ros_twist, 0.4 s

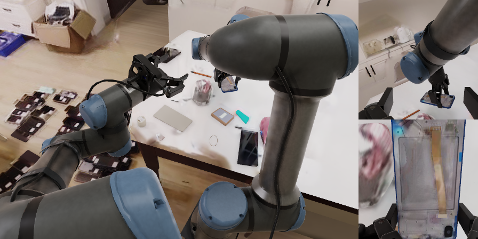R 212 -797 79, -1 0 -100, -74 -67 0, 75. L 300 -497 358, -19 -98 -11, -93 21 -30, 87. Camera -10 -6 818, 33 -53 -78, -85 -52 -1

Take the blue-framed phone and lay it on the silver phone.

right_twist: {linear: {x: 0.000, y: -0.001, z: 0.047}, angular: {x: 0.00, y: 0.00, z: 0.00}}
right_gripper: {position: 0.035}
left_twist: {linear: {x: 0.000, y: 0.000, z: 0.000}, angular: {x: 0.00, y: 0.00, z: 0.00}}
left_gripper: {position: 0.088}
